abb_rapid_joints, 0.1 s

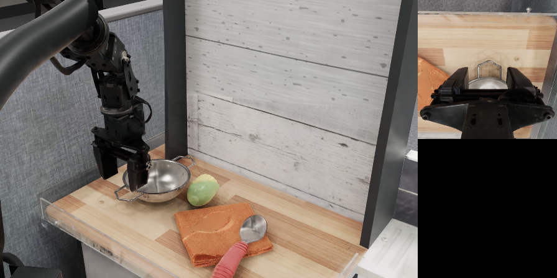R joints 30 9 27 1 51 27, 260 145 64, 0 -1 -100, -1 100 -1, 51. Camera -112 -297 403, 70 55 -45, 62 -78 0
MoveAbsJ [29.7,9.4,26.5,1.2,51.0,27.1], vmax, fine, tool0;
g_MoveTo 50.8;

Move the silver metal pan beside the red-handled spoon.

MoveAbsJ [29.7,9.9,27.3,1.6,49.6,26.9], vmax, fine, tool0;
g_MoveTo 50.4;
